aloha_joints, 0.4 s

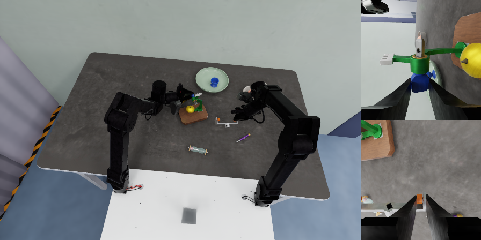R joints 8 103 80 -60 -22 -9, 347 -201 83, 3 38 -92, 29 -89 -36, 14. L joints -17 115 62 38 46 104, 452 32 116, 41 -88 -22, -7 20 -98, 27. Camera -181 40 911, 52 3 -86, 9 -100 1
[-0.292, 2.002, 1.081, 0.659, 0.801, 1.823, 0.30, 0.136, 1.792, 1.391, -1.040, -0.379, -0.163, 0.16]

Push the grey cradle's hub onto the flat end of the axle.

[-0.292, 2.002, 1.081, 0.659, 0.801, 1.823, 0.07, 0.136, 1.696, 1.252, -0.852, -0.514, -0.374, 0.00]
